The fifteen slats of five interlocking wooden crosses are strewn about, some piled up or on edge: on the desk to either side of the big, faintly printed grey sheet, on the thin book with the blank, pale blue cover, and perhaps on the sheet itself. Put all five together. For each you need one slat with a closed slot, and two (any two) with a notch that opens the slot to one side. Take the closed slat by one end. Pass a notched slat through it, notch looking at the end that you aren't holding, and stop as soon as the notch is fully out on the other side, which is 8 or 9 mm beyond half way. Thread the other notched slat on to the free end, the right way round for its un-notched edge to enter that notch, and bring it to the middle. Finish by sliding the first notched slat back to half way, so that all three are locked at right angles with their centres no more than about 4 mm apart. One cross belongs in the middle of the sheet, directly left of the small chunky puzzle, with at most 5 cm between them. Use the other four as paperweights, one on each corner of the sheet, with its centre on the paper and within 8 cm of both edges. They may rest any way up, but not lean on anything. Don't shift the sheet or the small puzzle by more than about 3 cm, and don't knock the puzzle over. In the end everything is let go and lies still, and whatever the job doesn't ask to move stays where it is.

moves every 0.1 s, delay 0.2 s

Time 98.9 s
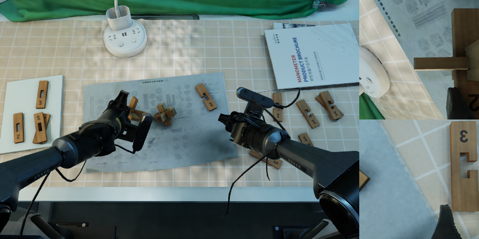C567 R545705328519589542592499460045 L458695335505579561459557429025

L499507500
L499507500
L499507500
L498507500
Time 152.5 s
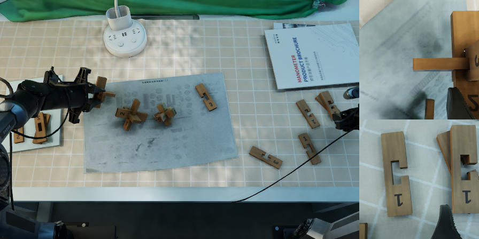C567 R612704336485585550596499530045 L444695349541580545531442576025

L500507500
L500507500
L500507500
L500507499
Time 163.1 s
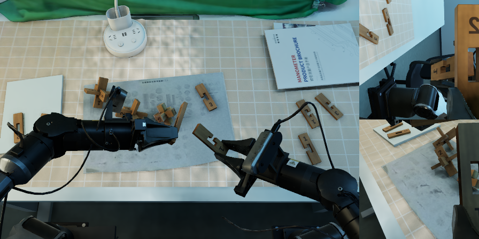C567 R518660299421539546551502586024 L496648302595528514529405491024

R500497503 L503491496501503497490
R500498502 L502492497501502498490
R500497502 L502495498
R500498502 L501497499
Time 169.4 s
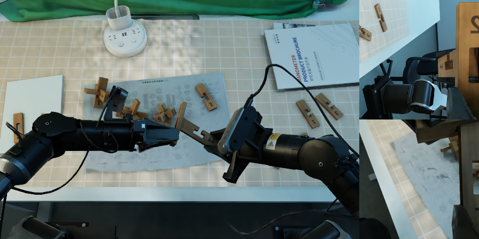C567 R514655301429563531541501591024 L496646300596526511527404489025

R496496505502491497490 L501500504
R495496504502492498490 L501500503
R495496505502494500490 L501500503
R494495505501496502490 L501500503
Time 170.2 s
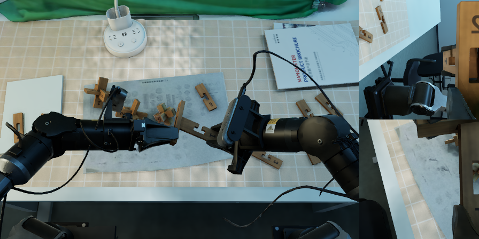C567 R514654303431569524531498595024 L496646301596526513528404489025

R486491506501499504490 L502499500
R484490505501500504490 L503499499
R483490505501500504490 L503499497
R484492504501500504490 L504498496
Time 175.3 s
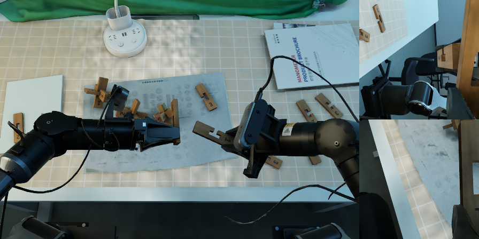C567 R522656301433571523533501594025 L497646301596525511526404489025

L493513500503501508490
L485525500505503516490
L478534501506504522490
L467542503508505528490
L460545505509506532490
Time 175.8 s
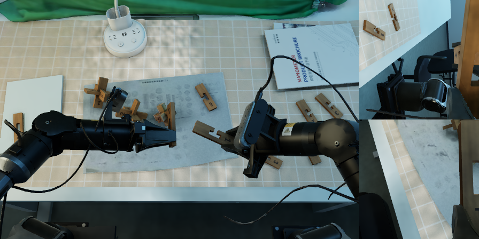C567 R522656301433570523533500594025 L493653301592538510539409485025

L453547505508508535490
L450546504506510536490
L447545504504511537490
L445545505503511538490
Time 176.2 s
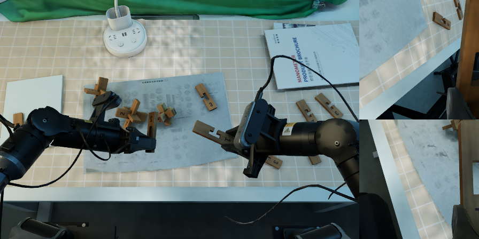C567 R522656302433570523533500594025 L479668303573568510568432473025

L442546507502512539490
L439545508501513539490
L441544510499513538490
L445542512498513536490
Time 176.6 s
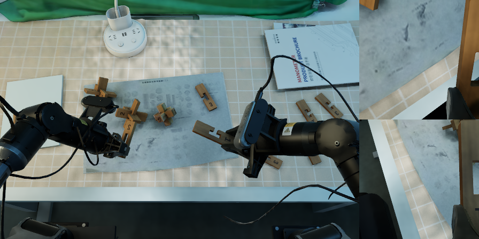C567 R522656302433570524533500594025 L460684304539592505585466460025

L458541512498511528490
L469542512500509521490
L483537508501506512490
L491533504500504507490
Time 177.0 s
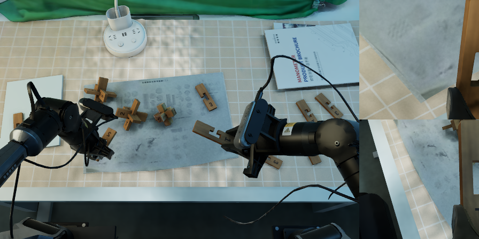C567 R522656302433570524533500594025 L445697307506600500586495450025

L497520502500502503490
L500511501
L500505501
L500503500
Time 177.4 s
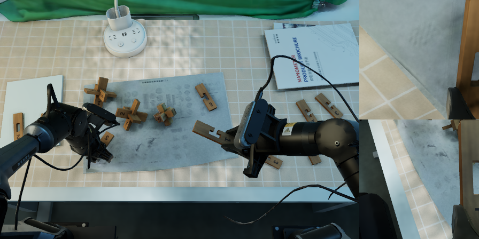C567 R522656302433570524533500594025 L443705308501600500585499448025

L500503500
L500503500
L501503500
L501502500
hold
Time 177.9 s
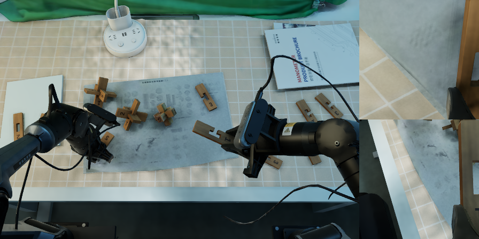C567 R522656302433570524533500594025 L443705308501600500585499447025

hold
hold
L500503500
L500505500
L500506500
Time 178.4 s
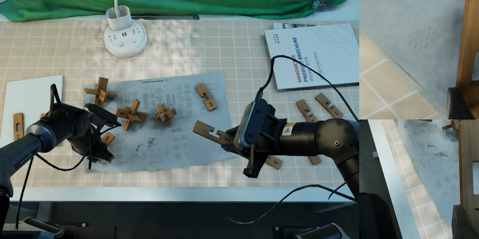C567 R522656302433570524533500594025 L443706308500600500585500447025

L500506500
L500506500
L500506500
L500506500
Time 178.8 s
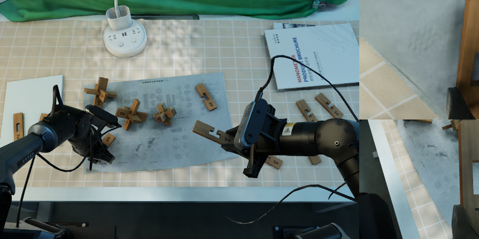C567 R522656302433570524533500594025 L443708307500600499585499447025

L500506500
L500505501
L500505501
L500506501
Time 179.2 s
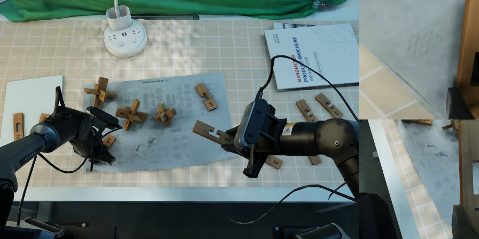C567 R522656302433570524533500594025 L443710307500600500585499447025

L500500500
L500500500
hold
hold
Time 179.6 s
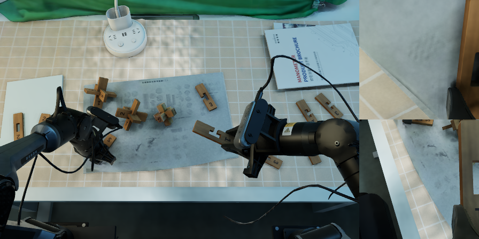C567 R522656302433570524533500594025 L443710308501600501585500447025

L500500499500500500520
L500500500500500500520
L500500500500500500516
hold
hold
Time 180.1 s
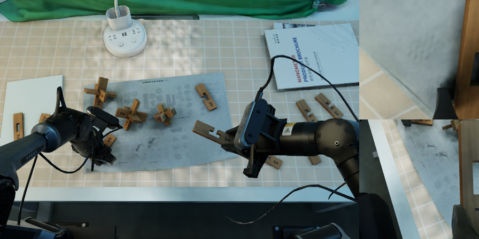C567 R522656302433570524533500594025 L443710308501600500585500447043

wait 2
L500492500
L500483501
L500472500502500498500
L500463500504500496500
L498468497507500494500
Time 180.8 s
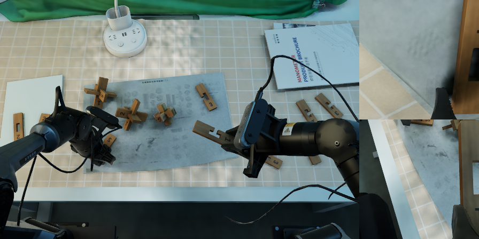C567 R522656302433570524533500594025 L443707308501600500585500447043

L498476495509500492500
L497484493512500489500
L496489490515500488500
L496488491519499488500
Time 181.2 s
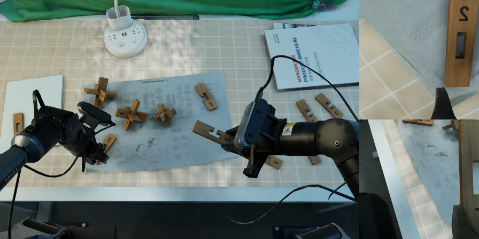C567 R522656302433570524533500594025 L441699306507599509584498446043

L497486493521498489500
L498489497519498491500
L500493499517498492500
L502503505513499494500
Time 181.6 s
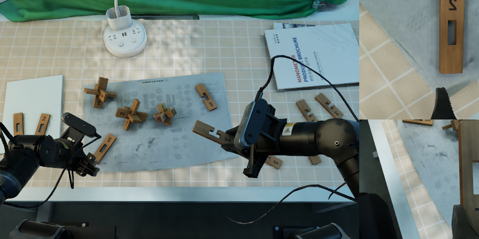C567 R522656302433570524533500594025 L440696302519594528585499447043

L504510510511499496500
L504513512508498498500
L503513512505498499500
L502508508503498499500
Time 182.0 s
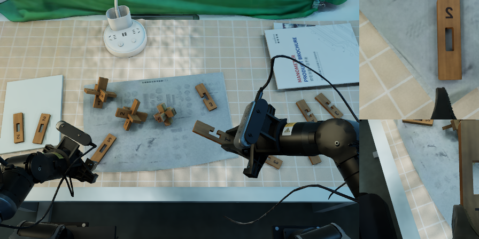C567 R522656302433570524534500594025 L440698303523589539585501447043

L502503505
L501500503
L501499502
L501499502
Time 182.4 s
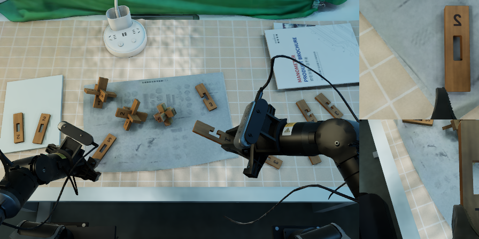C567 R522656302433570524534500594025 L441700304523588541586502448043

L501499502
hold
hold
hold
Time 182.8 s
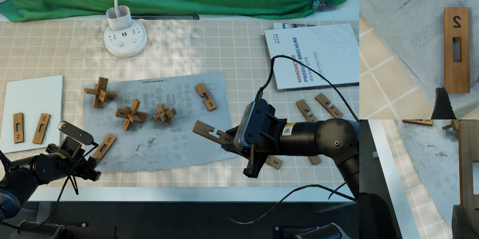C567 R522656302433570524534500594025 L441700304523588541586502449043

hold
hold
L501509502
L502516504499501499500
L503517505
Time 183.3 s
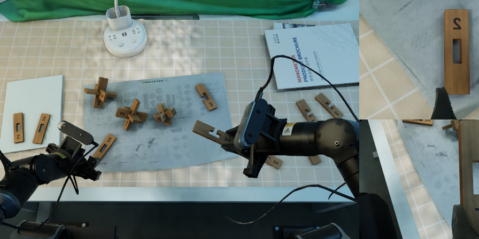C567 R522656302433570524534500594025 L441701305523588541586501449043

L503514505
L502512505
L502510505
L502509504
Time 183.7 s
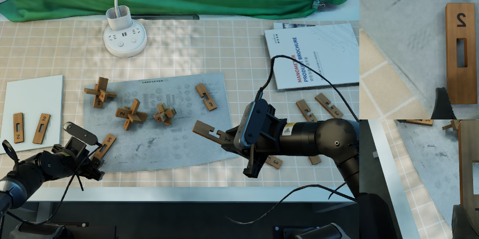C567 R522656302433570524534500594025 L442707306524589539586500448043

L502507502
L502506502
L503507502
L502505501
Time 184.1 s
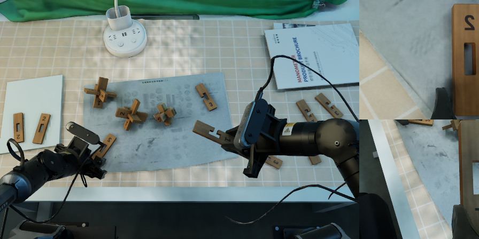C567 R522656302433570524534500594025 L442709307524589540586500448043

L501504501
L501503500
L501502500
hold
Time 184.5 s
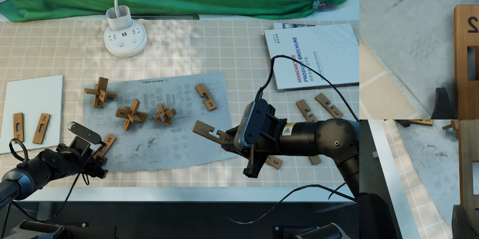C567 R522656302433570524534500594025 L443711308524588540586500448043

hold
L501500498
L501500498
L501501498
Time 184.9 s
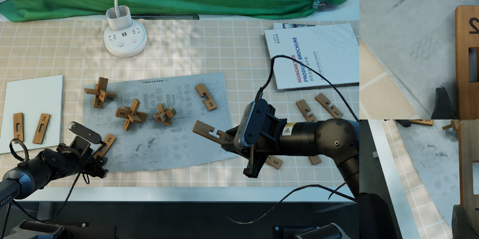C567 R522656302433570524534500594025 L443711308524588540586500448043

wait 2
L501500499500500500460
L501500499500500500460
L501500499499500500471
L500500499499500500476
L500500499500500500476
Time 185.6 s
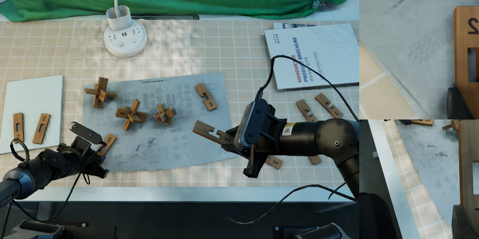C567 R522656302433570524534500594025 L443711308524588540586500448024

L499500500500500500476
hold
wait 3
R499501498501501502490 L502496500500501499490
R498502497501501503490 L505491501500501498490
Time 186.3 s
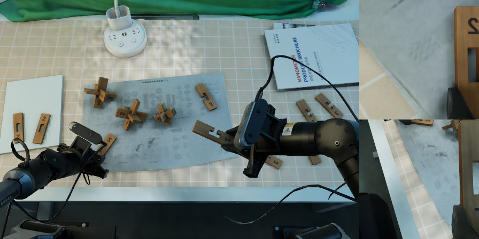C567 R522656302433570524534500594025 L443711308524588540585501448024

R496504495501501506490 L507482502500501496490
R495506493500501508490 L508473504501500496490
R494507492501502510490 L507468506501497495490
R494508491502503511490 L506467505499495496490
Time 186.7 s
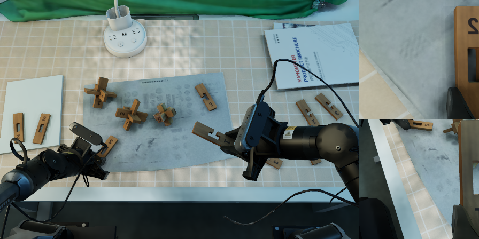C567 R521657300430567525535502594025 L445708307527588538584497446024

R496510492502505512490 L510471503498493493490
R497511492502506512490 L515475502497492490490
R499511494502507511490 L530473501495490482490
R501510496502507510490 L542468502493488475490
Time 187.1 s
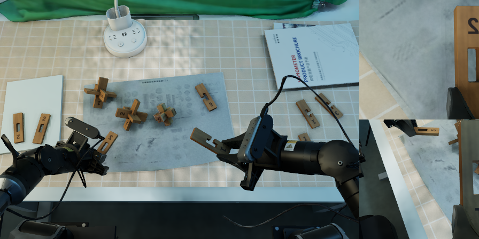C567 R519660296423557529539506592025 L447700306530588535587489452024

R502509498502507508490 L555457501490487467490
R502509499502506506490 L563448499489487462490
R500507500501505504490 L565439497488490460490
R498505501501503503490 L563434496487492460490
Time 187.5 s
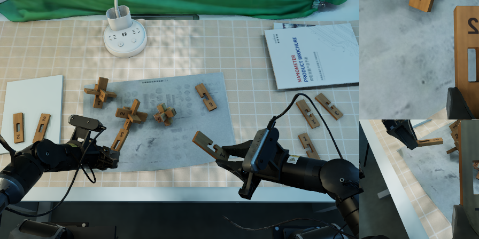C567 R520662295420548536545509589025 L462690305551580531585458467024

R494503502 L557428495487494460490
R491502503500501501490 L553424493487496461490
R487501503 L545425492489499464490
R485499504 L538427491490500467490
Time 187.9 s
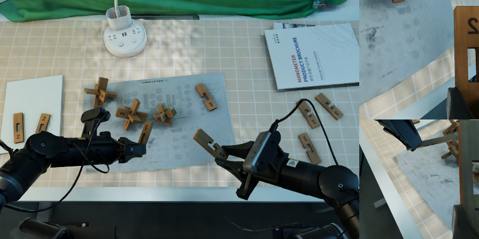C567 R519662296420545540548508587025 L480671302578557525561423485024

R484499505499501501490 L527440493493501474490
R485498505 L519451494495501479490
R488499504 L511467497498501487490
R490500503 L506478498500501492490
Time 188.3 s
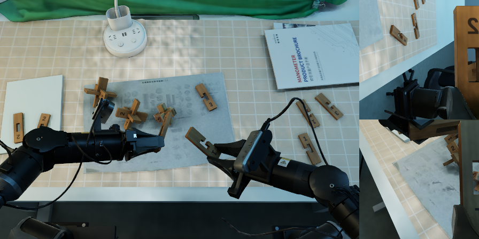C567 R514661297419544540548508587025 L489654300592535520537407495024

R494502502 L504485499502500496490
R496502501 L503487500502500497490
R497503501 L503488500502500497490
R498503501 L502488502502500497490
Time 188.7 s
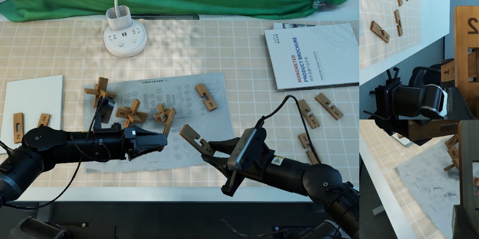C567 R512660298420543541548508587025 L490651299593531519532405496024

R498503501 L502490501
R498503500 L501494501
R499502500 L501497500
hold
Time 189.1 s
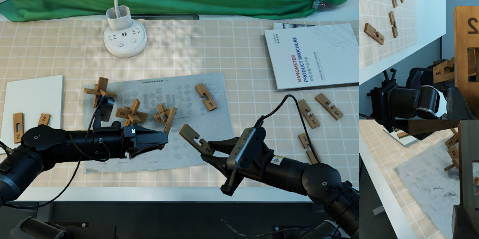C567 R512661298420544540548509587025 L491649300594529520530405495024

hold
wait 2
R497501501
R495502503
R493502504
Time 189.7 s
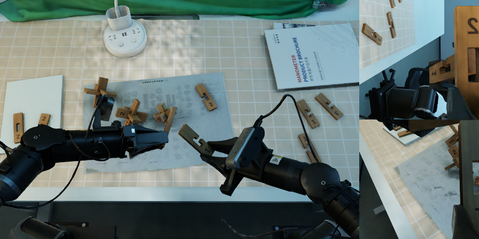C567 R511661298420544540548509587024 L491649300594528520530405495025

R493502505
R493500504
R493498503
R493497502
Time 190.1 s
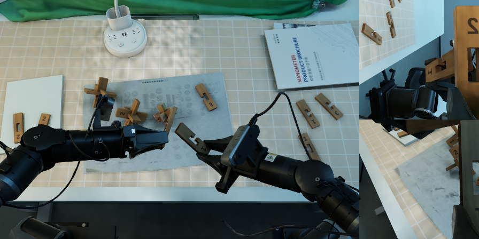C567 R509662299420544540549510587025 L491649300594528520530405494025

R494497502
R495498502
R495499502
R495500501
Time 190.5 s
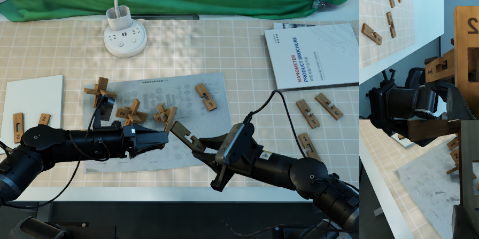C567 R507661300420545540548509587025 L491649300594528520530405494025

R495501501
R495503499
R495503498
R495503495 L500500498
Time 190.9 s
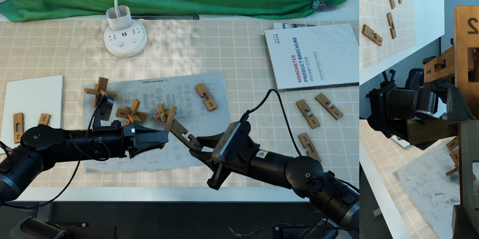C567 R506661301420544541550510586025 L491648300594528520530405494025

R495503493 L501500497
R495502492 L501500496
R495503489 L501500496
R495503489499497499490 L501500496
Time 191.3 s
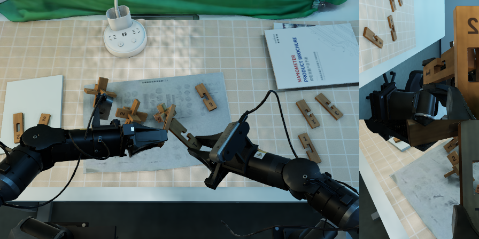C567 R505662302421544543552509585024 L491649301593529521530405495025

R496504488499496499490 L502500495
R496503489499495499490 L502500495
R497503489500495498490 L502499495
R497503489500495498490 L502499495
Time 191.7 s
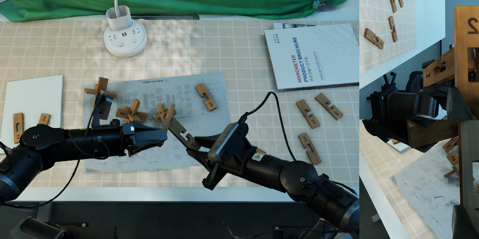C567 R505662301422544544553511584025 L490649301593529522531405495025

R497503490501495498490 L502499495
R497503490501494498490 L502499495
R497503490501494499490 L502499495
R497503490501494499490 L502499495
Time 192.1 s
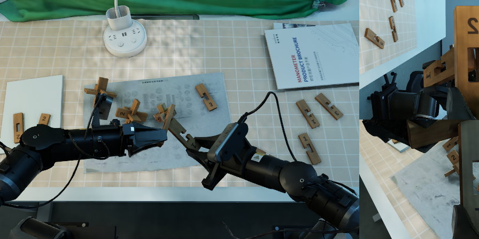C567 R505662301422544544554512583025 L490649301593529522531405495025

R497503490502494498490 L502499496
R497503490501494498490 L502499496
R497503490501494498490 L502499496
R498502488501494499490 L502499496
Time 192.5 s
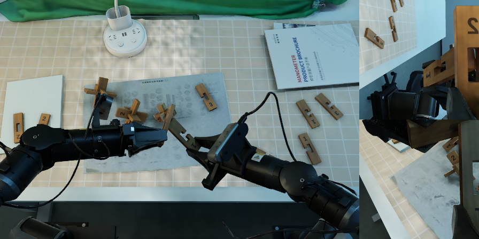C567 R505662301422544544554511584025 L490649301593529522531405495025

R499501487500494499490 L502499496
R498501486500494499490 L502499496
R497501485501494499490 L501499496
R497502487501494499490 L501499497
R496502488501494499490 L501499498
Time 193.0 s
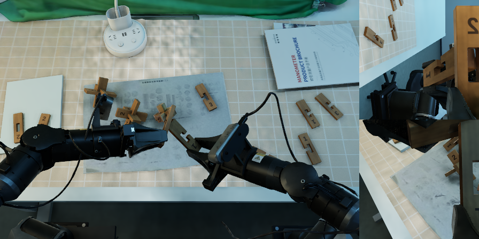C567 R505662300422544544553512584025 L491649300593529521530405495025

R496502489501494498490 L501500498
R496503489501494498490 L501500498
R496502489501494499490 L501500498
R496502489501494499490 L501499498
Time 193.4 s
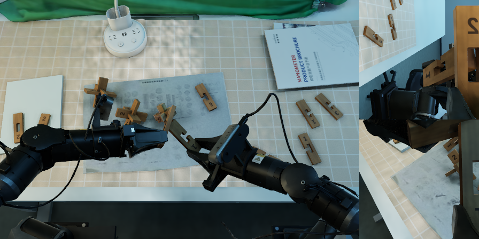C567 R505662300422544544554512583024 L491649300594529521530405495025

R496502489502494498490 L501499498
R496502489502494498490 L501499498
R496502489501494498490 L501499498
R496502489501494499490 L501499498
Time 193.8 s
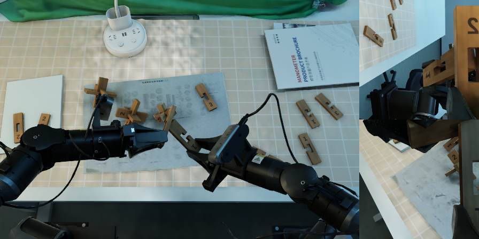C567 R505662300422544544554512583024 L491649300594529521530405495025

R496502489501494499490 L501499498
R496502489502493498490 L501499498
R496502489501493498490 L501499498
R496502489501493498490 L501499498
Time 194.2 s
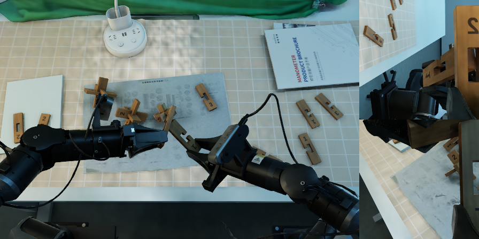C567 R505662300422544544554512583024 L491649300594529521530405495025

R497502489501493498490 L501499498
R499501488500494498490 L501499498
R499501488500494498490 L501499498
R500502488501494498490
R500502489501494498490
R500502489501494498490
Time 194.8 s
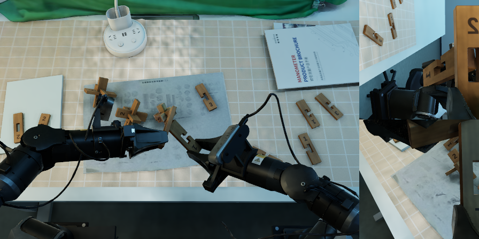C567 R505662300422545544554512584024 L491649300594529520530405494025

R499502489501494498490
R499503490501494499490
R499502490501494499490
R499503490501494498490
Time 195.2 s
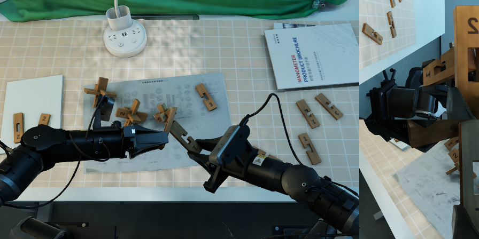C567 R505662300422545543553512584024 L491649299594529519530405494025

R498503491501495499490
R498502492500496499490 L499500502
R498503492501495498490 L499500502
R498503492500496499490 L499500502
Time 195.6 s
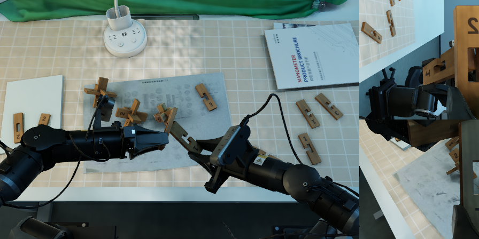C567 R506662299421544543552511584024 L491649299594528519530405495025

R498502492500496499490 L499500502
R498502492500496499490 L499500502
R499500492498496495490 L499500503
R500498492496495492490 L499501503
R501496492494495490490 L499501503
R501495492494495488490 L499501503
